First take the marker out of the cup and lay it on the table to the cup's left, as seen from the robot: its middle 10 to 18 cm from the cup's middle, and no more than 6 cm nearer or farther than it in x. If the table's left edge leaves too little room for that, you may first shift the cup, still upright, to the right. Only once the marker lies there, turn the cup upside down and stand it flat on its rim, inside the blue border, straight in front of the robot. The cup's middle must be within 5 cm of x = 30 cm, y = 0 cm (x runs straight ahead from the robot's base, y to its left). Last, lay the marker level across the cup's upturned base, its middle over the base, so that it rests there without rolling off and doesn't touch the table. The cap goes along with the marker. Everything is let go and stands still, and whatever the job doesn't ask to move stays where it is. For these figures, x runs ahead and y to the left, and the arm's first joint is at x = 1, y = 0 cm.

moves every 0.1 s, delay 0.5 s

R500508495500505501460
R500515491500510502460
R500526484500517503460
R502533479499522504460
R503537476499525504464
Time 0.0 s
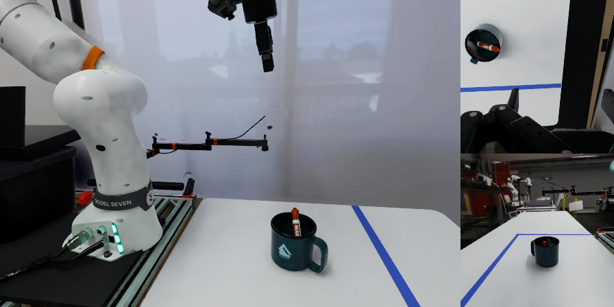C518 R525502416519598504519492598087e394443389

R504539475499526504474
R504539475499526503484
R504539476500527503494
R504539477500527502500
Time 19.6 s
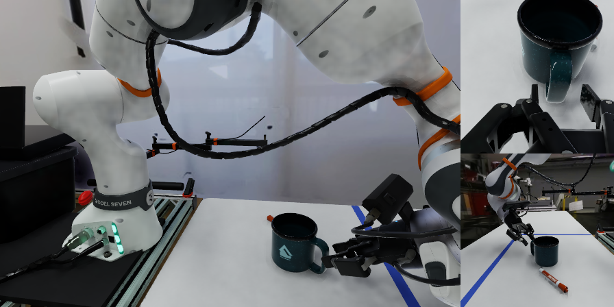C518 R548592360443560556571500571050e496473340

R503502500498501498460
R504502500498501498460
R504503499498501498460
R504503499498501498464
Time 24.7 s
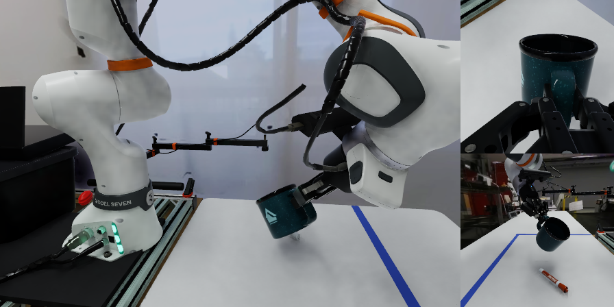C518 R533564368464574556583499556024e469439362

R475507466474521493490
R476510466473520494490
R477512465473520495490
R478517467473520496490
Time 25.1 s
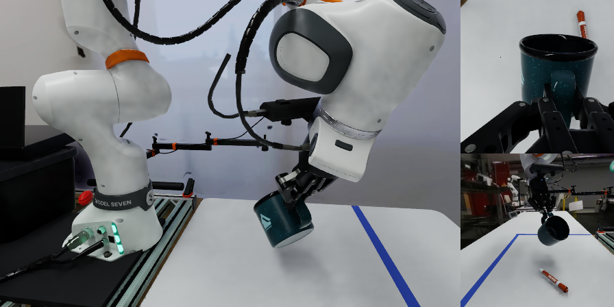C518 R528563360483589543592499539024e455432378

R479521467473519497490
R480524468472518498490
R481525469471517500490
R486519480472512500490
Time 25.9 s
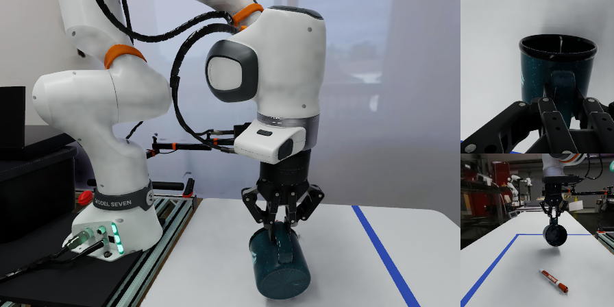C518 R519573346499600504600501501024e447431394

R497496500477499498490
R497497503476499499490
R497498505475498499490
R497499508473498500490
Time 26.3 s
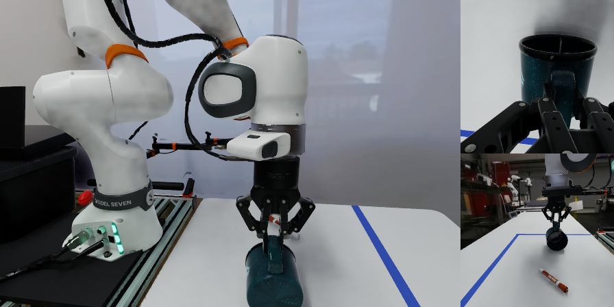C518 R518578348496599486600503493024e448432400

R496500510472498500490
R495501513471498501490
R495502515470498502490
R496504517469498502490
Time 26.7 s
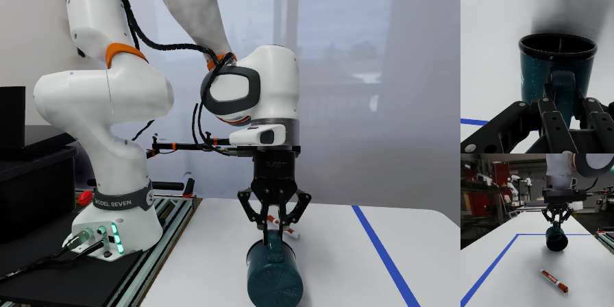C518 R518577352496595468600502492024e446436413

R497505518468498503490
R498509521476498502490
R500512523483499502490
R503518526495499500490
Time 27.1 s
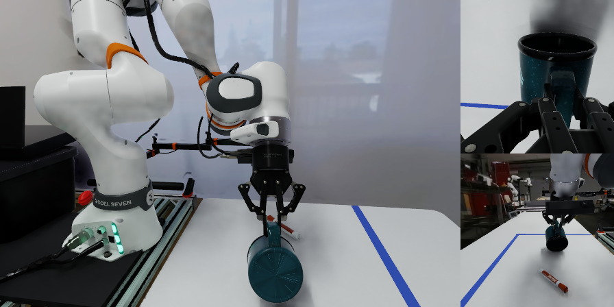C518 R519577359496584446600500493024e442445430

R505524530505499500490
R506531533512500499490
R505535533516500499490
R504532528515500499490
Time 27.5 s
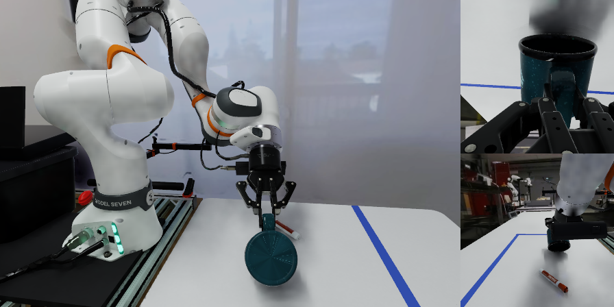C518 R518579368496568427600500494024e437455443

R504531525515500499490
R503529521514499499490
R503528520513499499490
R503525517512499499490
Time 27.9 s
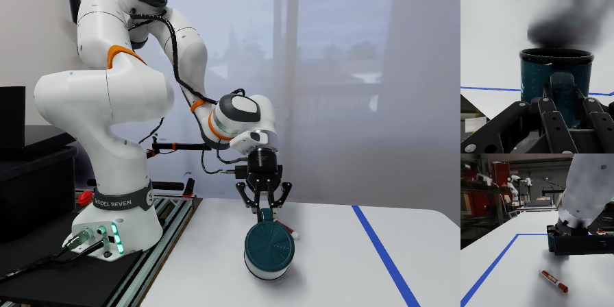C518 R518584376496569428600499494024e437458445

R503522515510499499490
R503519513509498499490
R503518512509498499490
R503517512509498499490
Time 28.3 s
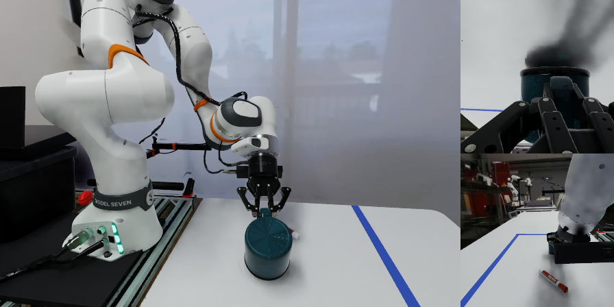C518 R518590381496576435600500493024e442456443

R503516511509498499490
R503514511508497499490
R503511509507497499490
R503509508506497499490
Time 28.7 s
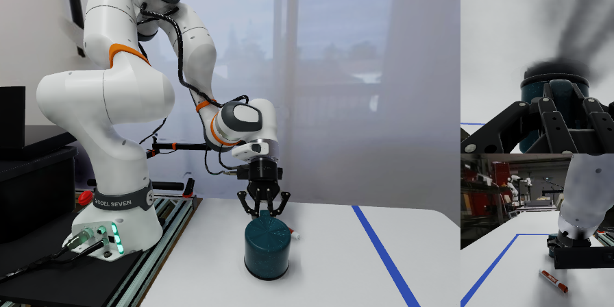C518 R518594384495579439600500492024e446455442

R503508507505497499490
R503507507505497499490
R503507507505497500490
R503507507505497499490
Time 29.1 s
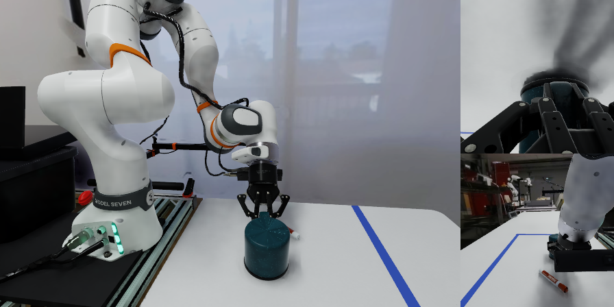C518 R518596385495581442600500492024e448454442

R503506506505497499490
R502504504504498499490
R501502502
hold
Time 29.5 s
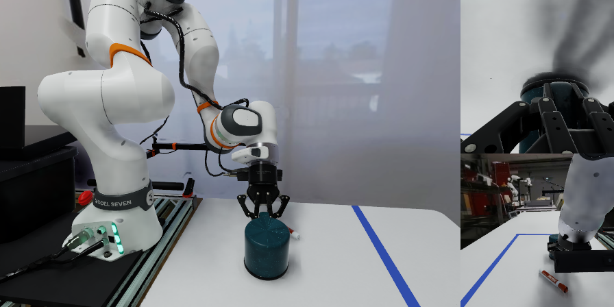C518 R518597385495582442600500492024e449454441

hold
hold
hold
hold
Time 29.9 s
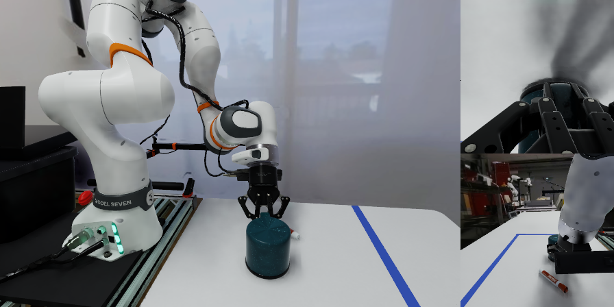C518 R519598387497584446600500494024e451453440

R499499499499500500528
R499499499499500500528
R499499499499500500528
R499499499499500500519
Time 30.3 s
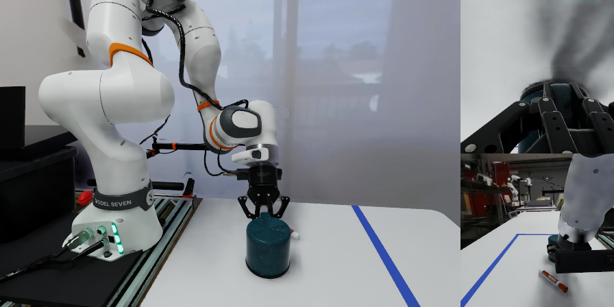C518 R519599387497585447600500494024e451453439

R499499499499500500509
hold
hold
hold
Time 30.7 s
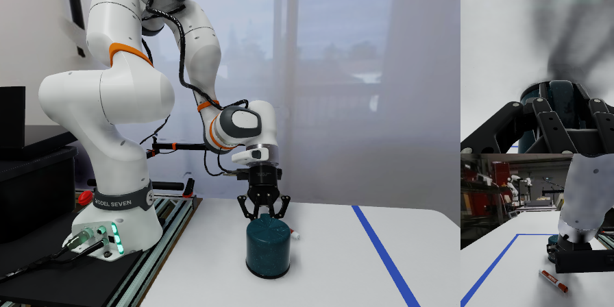C518 R519599387497585447600500494043e451453439

R500499498
R501499498
R501499498
R501499498
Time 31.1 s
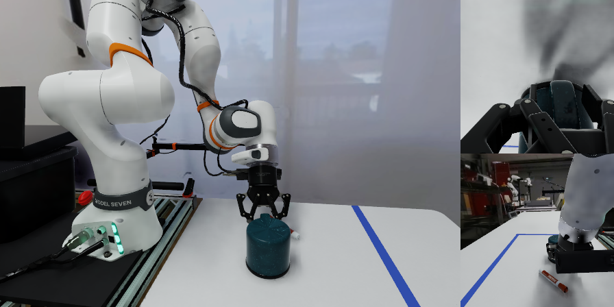C518 R519599387497584447600500494052e451452439

R501488506
R502476514
R504462523501497500500
R505453530504494501500
R508455527510489502500
R509461521515485504500
R508471511518482506500
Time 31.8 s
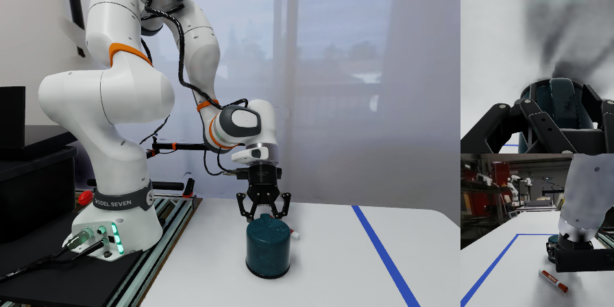C518 R520596387498584446600499494052e447451438

R506478505519481507500
R508484504519480507482
R510487505519479507482
R512491506519478507486
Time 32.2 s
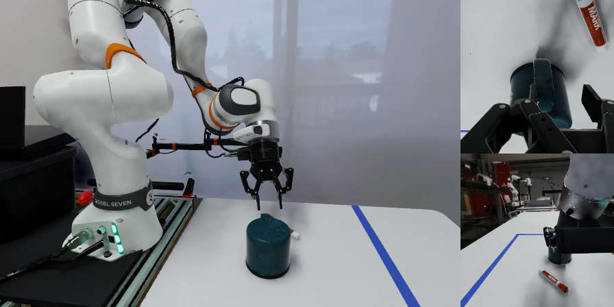C518 R525581395506586450600495503052e435445431

R513493507519478507500
R514496508519478508500
R516497509519479508500
R518501510518479509500
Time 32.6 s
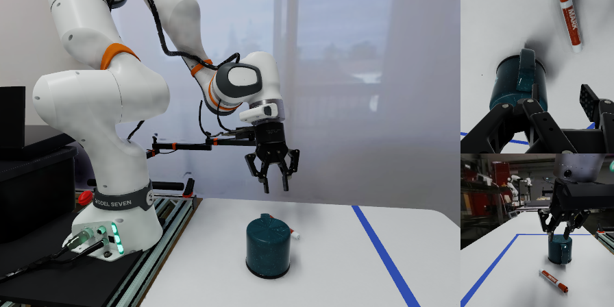C518 R529572396508594467598499521038e432437418

R518504510518479510500
R517510510517479512500
R516513510517480512500
R513513509513485510500
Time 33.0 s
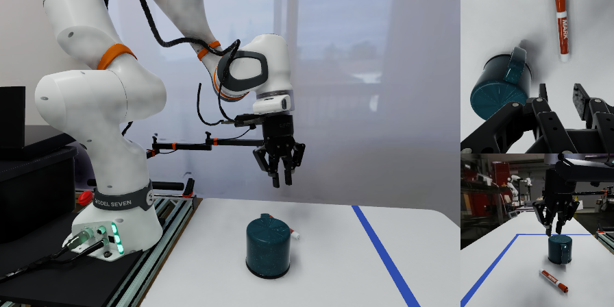C518 R533568396507599484591500542034e435433406

R510513509511489509500
R508513507509491508500
R507511505507492507500
R507511502506493507500
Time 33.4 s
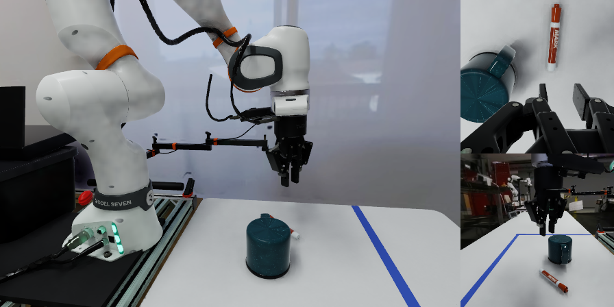C518 R537568397501600499580500560034e443431398

R507511500506493506500
R507511498505492506500
R505509496504494505500
R504506496502496505500
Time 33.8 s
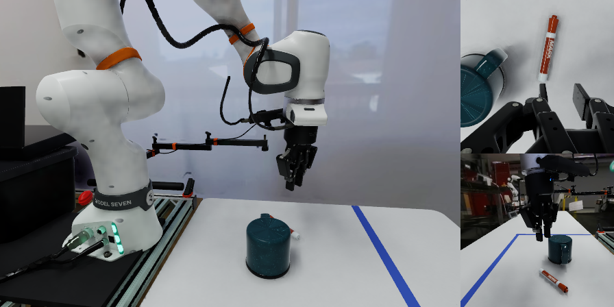C518 R539572399494600508574499568034e452431391

R503504496501497504500
R502502496501498503500
R501501495
R500501495
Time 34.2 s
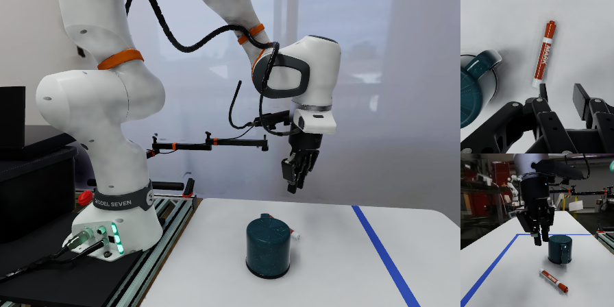C518 R541574401490599512570499572034e457432388

R501501495
R501501498
hold
hold
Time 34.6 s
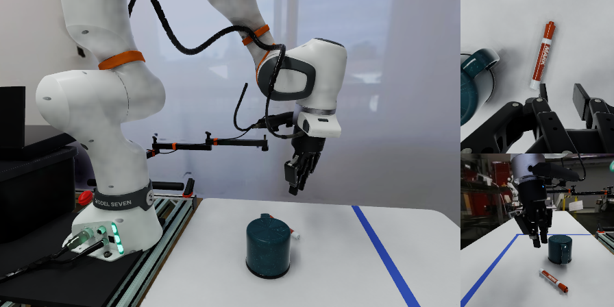C518 R541575401488598513569499572034e460432386

hold
hold
hold
hold
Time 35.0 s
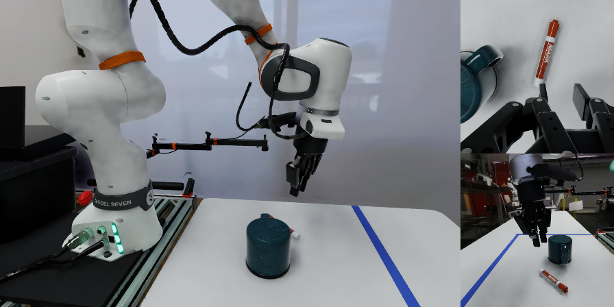C518 R541575399486598513568500573034e461432385

hold
hold
R495508498499508500500
R490517497499516500500
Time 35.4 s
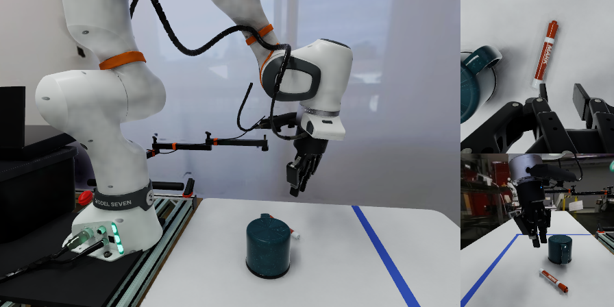C518 R541575400486598513568500573034e461433385

R486531498499520500500
R486543500500522499500
R488542502500518498500
R491545504500512498500
R494548505500507498500
R496547507500505499500
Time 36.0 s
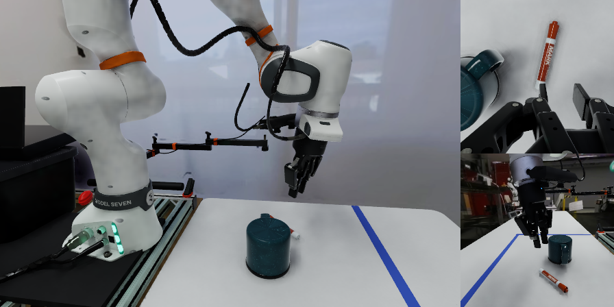C518 R540577399486598513573501568034e462433384

R497545509501503499500
R498542510501503499500
R500531509
R502521507
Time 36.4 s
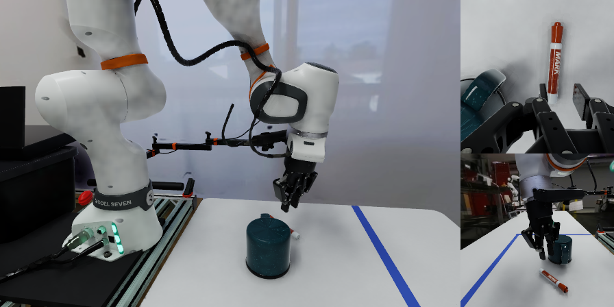C518 R536589399489598514582501557034e469436379

R504512505
R504506503499502498500
R504504502499502498466
R503503502499502498466
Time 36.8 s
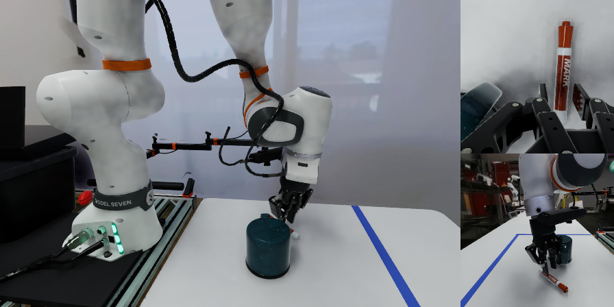C518 R534600400488598515583501556034e478441374

R502503501499502498470
R501503501499501498480
R500503501500501499485
R498503500500500499485
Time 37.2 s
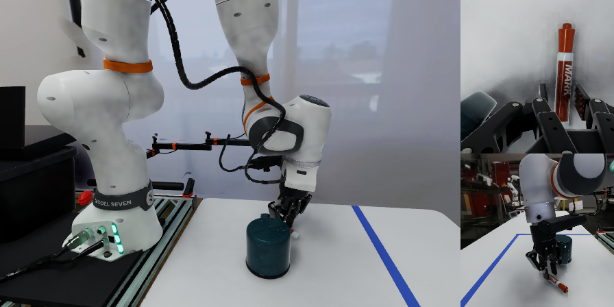C518 R534602401488598516583501555030e482443373

R497503500500500500485
R497503500
R497503500
R497503500
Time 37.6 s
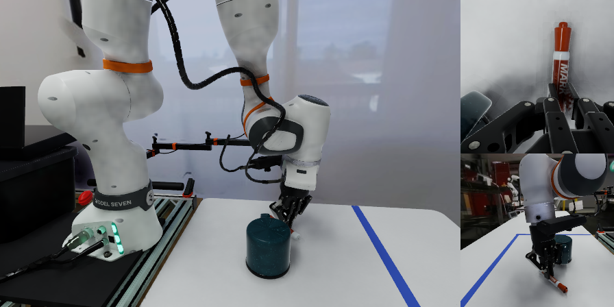C518 R536602402490598515584500554015e482443374

R497503500
R498490498
R499476496
R500456494
R500437491
R498426490
R495422490
R492433493498498500490
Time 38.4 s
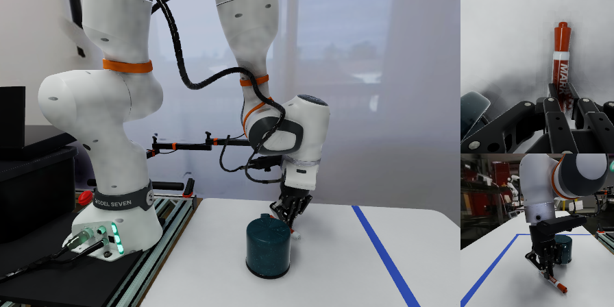C518 R536602402490598516584500554015e480441375

R490445495
R490465496
R489480497
R489490499
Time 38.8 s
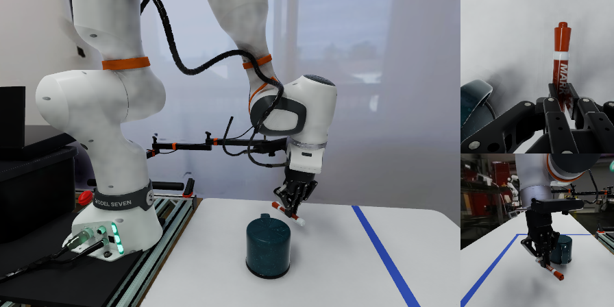C518 R539587401491598517585499552015e469436379

R489495501501498502490
R490495502501499502490
R491495502
R493494500
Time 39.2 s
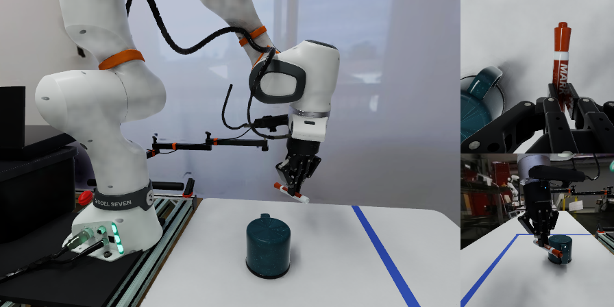C518 R539574399492599515585499553015e457432388

R495495499
R497496498
R499498499
hold
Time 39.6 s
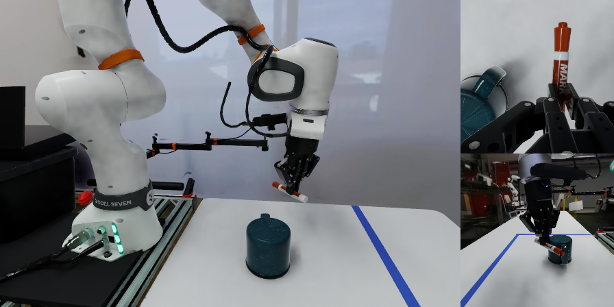C518 R537574400491598515585500553015e455431389

hold
hold
hold
hold
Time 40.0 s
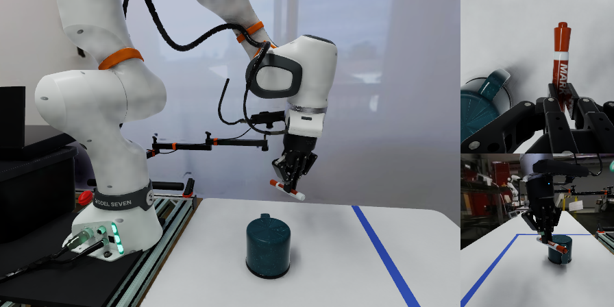C518 R536573400490598515584500554015e453431391

R501501501
R501501501
R501501501
R501501501
R496501492501502500490
R490501482501504500490
R483501470501506500490
R478500460500508500490
R475498455499509500490
R473496454498509499490
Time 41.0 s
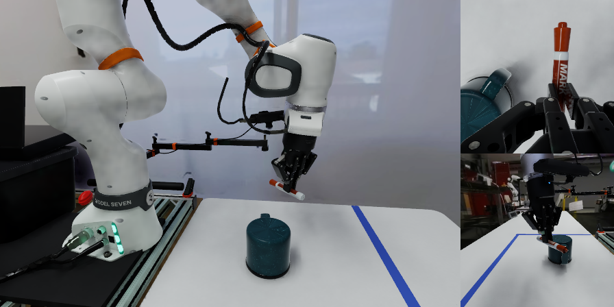C518 R536573399490598515584500554015e452431391

R472495455498509499490
R472494459498508499490
R477494468498506499490
R481498474498505499490
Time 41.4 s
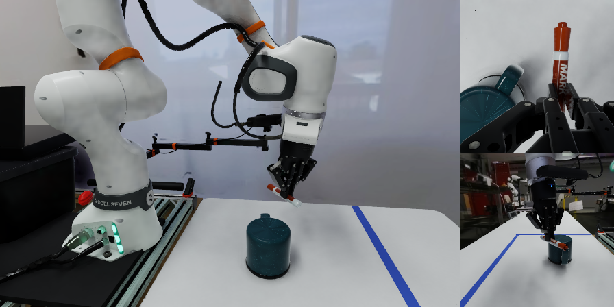C518 R532574390491598518589500546015e451431391

R485501479499504500490
R487504481499504500490
R489505482499503499490
R491505484499502499490
